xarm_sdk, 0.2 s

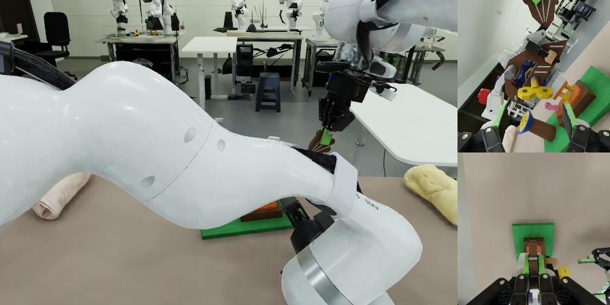R 611 -207 220, -3 18 -98, -98 -22 -1, 11. L 461 -101 142, 97 24 3, 14 -48 -87, 74. Camera -112 2 541, 89 4 -45, 4 -100 0
right.set_servo_cartesian([611.1, -207.1, 220.0, -179.6, 10.5, -77.2])
right.set_gripper_position(109)
left.set_servo_cartesian([460.7, -100.8, 142.4, -88.3, -30.1, -77.1])
left.set_gripper_position(726)

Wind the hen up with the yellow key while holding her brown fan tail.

right.set_servo_cartesian([611.0, -207.1, 220.1, -179.6, 10.5, -77.2])
right.set_gripper_position(0)
left.set_servo_cartesian([465.8, -100.4, 144.1, -88.9, -30.0, -77.0])
left.set_gripper_position(725)
